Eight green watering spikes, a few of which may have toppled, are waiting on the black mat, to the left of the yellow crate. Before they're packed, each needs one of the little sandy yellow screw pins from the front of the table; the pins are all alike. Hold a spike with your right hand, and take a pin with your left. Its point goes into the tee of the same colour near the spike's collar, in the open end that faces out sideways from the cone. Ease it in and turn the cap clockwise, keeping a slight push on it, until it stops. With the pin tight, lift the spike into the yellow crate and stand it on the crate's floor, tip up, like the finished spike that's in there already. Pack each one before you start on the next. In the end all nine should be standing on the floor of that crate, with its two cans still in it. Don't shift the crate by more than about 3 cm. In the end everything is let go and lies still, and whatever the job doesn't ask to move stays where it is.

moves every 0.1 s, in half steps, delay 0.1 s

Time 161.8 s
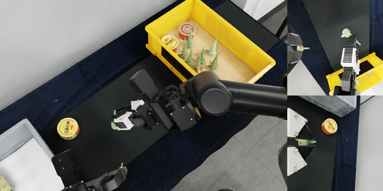C563 R477742354444577532569521569013e605675323 L484726308538573557583446515012e478663199

R570434421467560514490 L534500537501498493490
R565440427473554514490 L528502535
R557444436476550513490 L527502533501500496490
R543464453482536511490e523512446 L518502526
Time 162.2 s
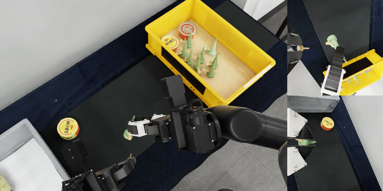C563 R489731343451578538586536536013e613682307 L489727314540572557581443515012e480666204

R526476467488522508490e517504477 L510504516e494498513
R516492485496508502490 L502502507e492494506
R505498494
hold
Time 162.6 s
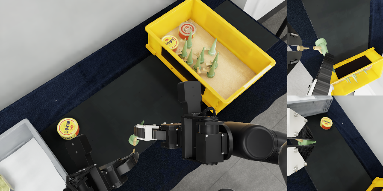C563 R493726337453579540588542521013e616684300 L490727317540571558580442515012e479667206

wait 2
L500502503
L500502506
L501504511
L502504513
L502504513498502499490
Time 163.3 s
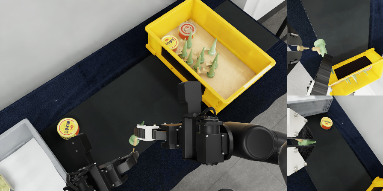C563 R494727337453579540588542521013e616684300 L490728318540571557580442515012e479667208

L501504514
L501504514
L504504511
L504504511
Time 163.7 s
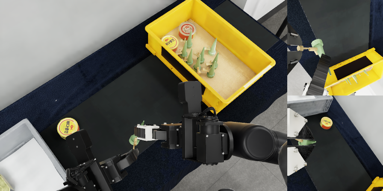C563 R494727337453579540588542521013e616684300 L490729320541572557580442515012e479667210

L502502510e493496505
L503502508e492494503
L500502506
L502504507
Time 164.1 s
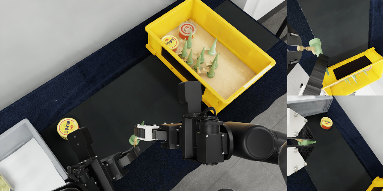C563 R494727337453579540588542521013e616684300 L491729322541571557580442515012e478667212

L501502508
L502504513
L503504515
L501502511
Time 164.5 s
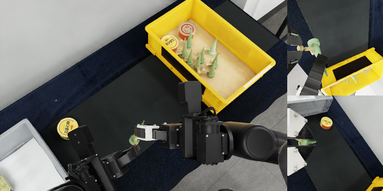C563 R494727337453579540588542521013e616684300 L491730324541571557580442515012e478667213

L501502508
L501502508
L499502507
hold
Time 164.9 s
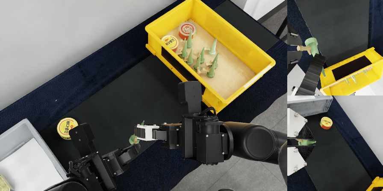C563 R494727337453579540588542521013e616684300 L491730325542571556580442515012e478667215

hold
hold
L499500502502500501517
L499500502502500501517
L500500500500500500514
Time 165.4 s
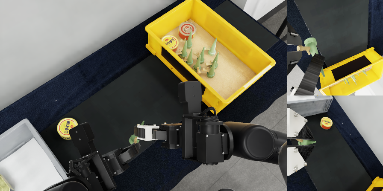C563 R494727337453579540588542521013e616684300 L491730326541571557580442515021e479667215

L501500498500500500506
L501500498506496500500
L500500500513492500500
L501504496523484504500
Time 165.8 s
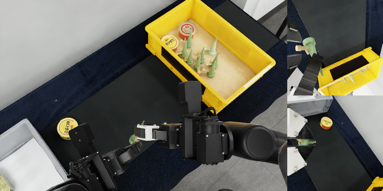C563 R494727337453579540588542521013e616684300 L491730326540569560580442515027e480668212

L504502495530478505500
L511506491534476503500
L509504492536474504500
L509506489536474504500
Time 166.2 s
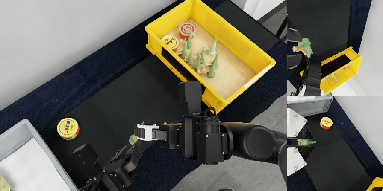C563 R494727337453579540588542521013e616684300 L490730327526555580580442514027e489671198

L512504492534476503500
L509508492523482501500
L505508494516486500500
L501504498507494501500
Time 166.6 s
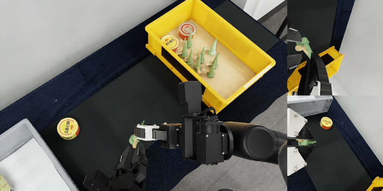C563 R494727337453579540588542521013e616684300 L491730326512537592580441513027e502674190

L503506497
hold
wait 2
L500498503502500501494
L500500506500500500494
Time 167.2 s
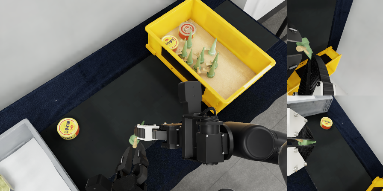C563 R494727337453579540588542521013e616684300 L491730326510535593580441514026e504675189

L503502508500500500482
L505500507500500500485
L503502503500500500490
hold
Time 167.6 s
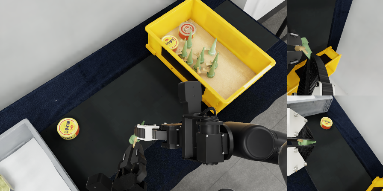C563 R494727337453579540588542521013e616684300 L491730326510535593580441514012e504675190

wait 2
L502500501505514541500
L502500501508530583500
L501500498511536598500
L501500498511538598500
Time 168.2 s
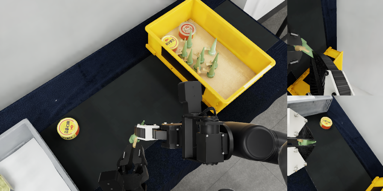C563 R494727338453579540588542521013e616684300 L491731327509535593597476500012e501674190

L501500498509536597500
L502500501509536597500
L502502504511538598500
L499502504511538598500
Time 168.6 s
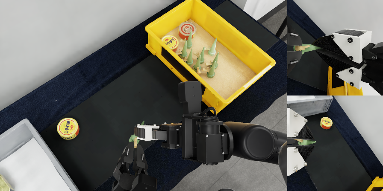C563 R494727338453579540588542521013e616684300 L492731326509534593585547475012e493671191

L499502502509536597500e471486507
R498498496 L498500499509536597500e475486502
R498498496 L496498499511534598500
R498498496 L497498500511536598500
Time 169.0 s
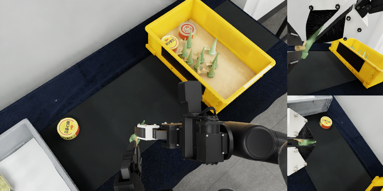C563 R494727338453579540588542521013e616684300 L492731326509534594524591465012e486668193

L499498502511536598500
L497498503511536598500
L497498500511534598500
L497498500511534598500
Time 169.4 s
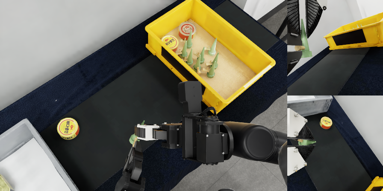C563 R494726337453579540588542521013e616684300 L491731327510533594440577479012e482665194

L499498502509536597500
L499500504511536598500
L499500504511536598500
L500500503509536597500
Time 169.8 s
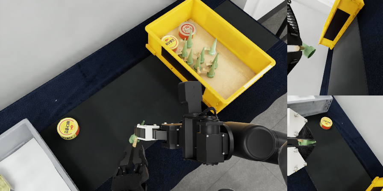C563 R494726337453579540588542521013e616684300 L491731327510534594403526501012e479663195

L499498502506520555500
L499498502503506515500
L499498502
hold
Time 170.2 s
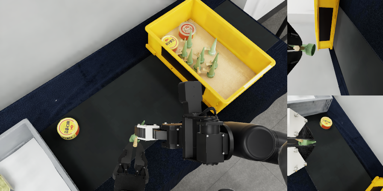C563 R494726337453579540588542521013e616684300 L491731327510534594401493514012e477662197

L500500500
hold
hold
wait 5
L500500500500500500516
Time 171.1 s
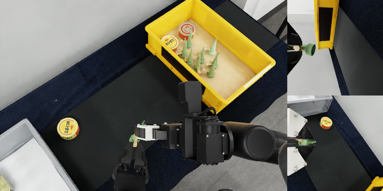C563 R494726337453579540588542521013e616684300 L491731327510534594401492514012e477662197

L502500501500500500516
L502500501500500500513
R502498510 L500500500500500500506
R502498510 L500500497497494485500
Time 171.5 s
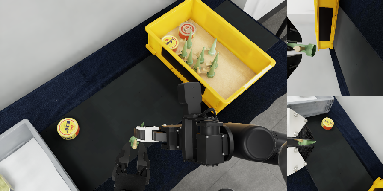C563 R493727336452579539588543521013e616684300 L491731327510533594401492513027e477662197

R502498510 L500500497496490471500
R502500507 L501500498494480445500
R502500504 L501500498491472424500
L503498497490468413500
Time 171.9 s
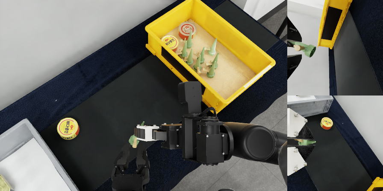C563 R494726337453579539588542521013e616684300 L491731327510534594403523502027e478662196

L501498498490466410500
L501498498490466410500
L501496498490466410500
L501496498490466410500
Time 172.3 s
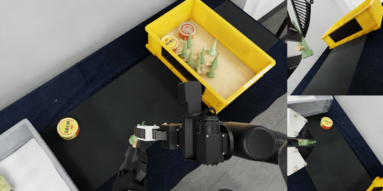C563 R494727337453579540588542521013e616684300 L491732326509535593447581475027e481664194

L500496500492466411500
L498498499492464411500
L497500497490464410500
L500502497490466410500
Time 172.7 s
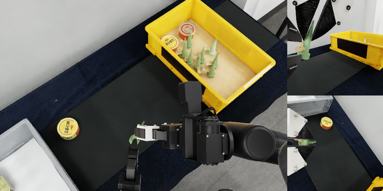C563 R494727337453579540588542521013e616684300 L492731326509536593515592463027e485667192

L497502497490464410500
L497502495490464413500
L498500496492466414500
L498500496494474437500
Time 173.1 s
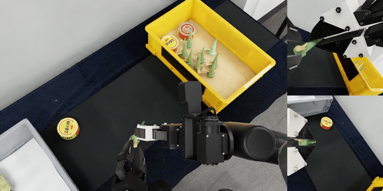C563 R494727337453579540588542521013e616684300 L492731326509536593569565468027e490669191

L497502497495482459500
L501500498498492480500
hold
hold
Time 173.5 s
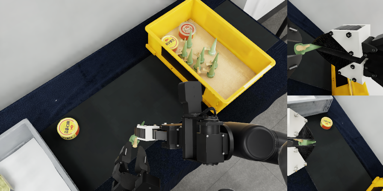C563 R494727337453579540588542521013e616684300 L492731326508537593586544475027e494671190

hold
L501498498500500500493
L502498501500500500493
L500502503500500500482
L500502503500500500485
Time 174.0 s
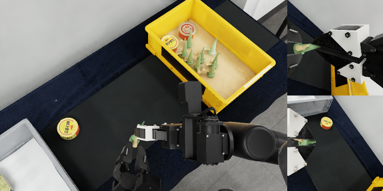C563 R494727337453579540588542521013e616684300 L492731326508537593586544475018e494671190

L500500503500500500490
hold
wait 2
L502502507503516542505
L502502507508534583500
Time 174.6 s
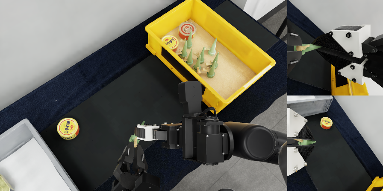C563 R494727338453579540588542521013e616684300 L492731327508537593579554472012e492670191

R497500495 L500500503509540597500
R495500493 L497500500509538597500
R497500495 L500500500500500500500
R497498495 L500500500500500500500
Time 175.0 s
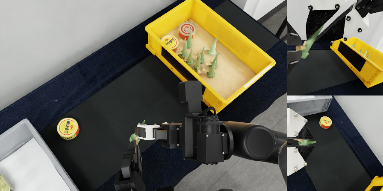C563 R494727338453579540588542521013e616684301 L492731327508537593542583463012e487668192

R497498495 L500500500503508521500
R497498495 L500500500501506514500
R497498495
R497498495
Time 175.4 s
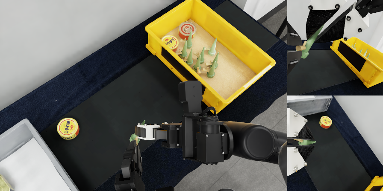C563 R494727338453579540588542521013e616684301 L492731327508536593533587463012e486668192

R497498495 L500498500502508520500
R497498495 L498498499504514538500
R497498495 L500500500500500500500
R497498497 L500500500500500500500
L500500500502504510500
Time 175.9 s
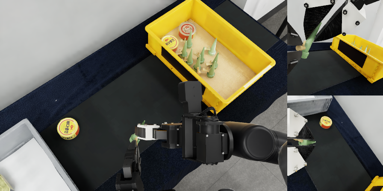C563 R494727338453579540588542521013e616684300 L492731327508536593523590463012e486667192

R498498496 L500500500500502506500
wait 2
R497498497
R497498497
R498498496 L500500500500500500514
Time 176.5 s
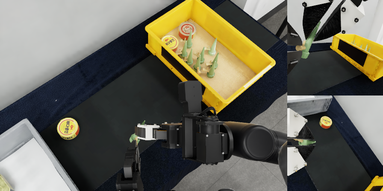C563 R494727338453579540588542521013e616684300 L492732327508536593519591463012e486667193

R498498496 L500500500500500500514
L500500500500500500512
R503502508e502496523 L500500500500500500505
R503502508e504494527 L500498494
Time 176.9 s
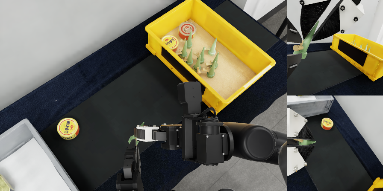C563 R493726336452579539588543521013e616684301 L492732327508536593519591463025e485667192

R503502508 L498494487
R503502505 L490492478498494493500
R505502504 L482490472498488487500
R512500513501502498490 L472488465495480478500
